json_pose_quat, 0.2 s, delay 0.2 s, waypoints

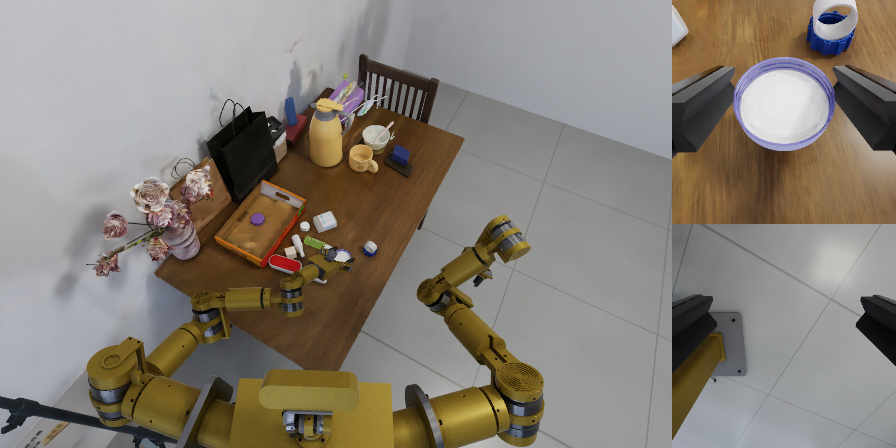R 432 -459 134, 0 -1 -100, 1 -100 1, 91. L 573 -60 63, 63 -43 -65, -57 -82 -1, 67. Camera -124 -40 1334, 55 1 -83, 3 -100 1
{"right": {"position": [0.432, -0.459, 0.134], "rotation": [0.004, 1.000, 0.004, -0.001], "gripper": 0.091}, "left": {"position": [0.573, -0.060, 0.063], "rotation": [0.120, 0.868, -0.273, 0.398], "gripper": 0.067}}

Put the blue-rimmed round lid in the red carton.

{"left": {"position": [0.598, -0.036, 0.137], "rotation": [0.093, 0.882, -0.210, 0.412], "gripper": 0.056}}
